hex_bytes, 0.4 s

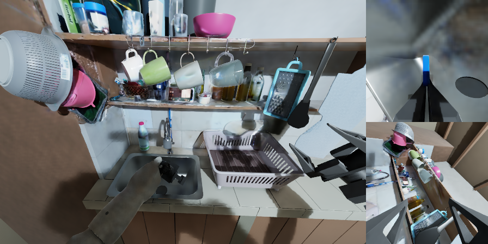R 329 180 276, -69 -51 52, 43 -86 -27, 89. L -35 652 570, 35 83 43, -52 56 -65, 3. Base. Camera 742, 1 44 90, 100 -1 0

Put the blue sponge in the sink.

8008008008008008000208028269108027E97E7FFF800800800
